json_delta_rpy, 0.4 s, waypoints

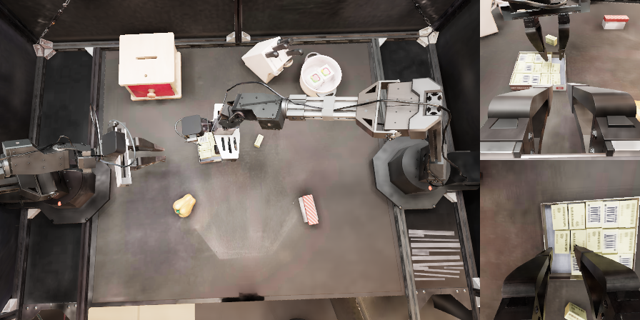R 85 65 50, -15 30 -94, 99 10 -13, 23. L 55 205 123, 10 -90 -43, -99 -11 1, 13. Camera -146 15 917, 22 -1 -98, -4 -100 0

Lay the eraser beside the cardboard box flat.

{"right": {"position": {"x": 21.4, "y": -75.3, "z": 13.4}, "rotation": {"roll": -16.0, "pitch": -5.6, "yaw": -19.9}, "grip": 0.38}, "left": {"position": {"x": 0.2, "y": 0.1, "z": -0.1}, "rotation": {"roll": 0.0, "pitch": 0.0, "yaw": -0.1}, "grip": 0.24}}
